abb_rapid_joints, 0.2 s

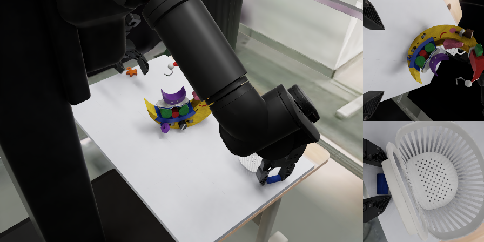R joints -11 -50 46 -90 6 39 44, 332 -328 12, 4 13 -99, 93 -36 -1, 57. L joints -13 44 -48 -44 36 -25 -84, 230 249 97, -16 -91 -37, -88 -4 47, 108. Camera -320 -720 898, 45 58 -68, 79 -61 0
T_ROB_R: MoveAbsJ [-11.2,-50.0,45.5,-89.6,5.7,39.0,44.0], vmax, fine, tool0;
T_ROB_R: g_MoveTo 57.5;
T_ROB_L: MoveAbsJ [-13.4,43.7,-47.6,-44.0,35.7,-25.0,-84.2], vmax, fine, tool0;
T_ROB_L: g_MoveTo 107.6;

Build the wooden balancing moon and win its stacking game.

T_ROB_R: MoveAbsJ [-11.2,-50.0,45.5,-89.5,5.7,39.0,44.0], vmax, fine, tool0;
T_ROB_R: g_MoveTo 53.1;
